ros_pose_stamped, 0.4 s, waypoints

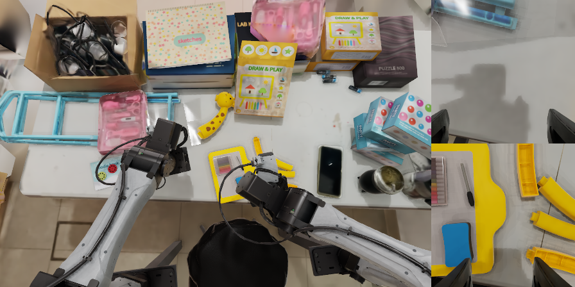R 251 -76 97, 40 0 -92, 8 -100 4, 47. L 338 187 103, 19 2 -98, 9 -100 -1, 77. Camera 202 65 789, 25 -3 -97, -12 -99 0
right_pose: {position: {x: 0.2513, y: -0.0762, z: 0.0972}, orientation: {x: 0.978, y: 0.041, z: 0.205, w: 0.010}}
right_gripper: {position: 0.0471}
left_pose: {position: {x: 0.3382, y: 0.1873, z: 0.1028}, orientation: {x: -0.994, y: -0.045, z: -0.096, w: 0.007}}
left_gripper: {position: 0.0768}

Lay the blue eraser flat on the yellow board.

right_pose: {position: {x: 0.2493, y: -0.0948, z: 0.1142}, orientation: {x: 0.978, y: 0.049, z: 0.205, w: -0.004}}
right_gripper: {position: 0.0483}
left_gripper: {position: 0.0772}
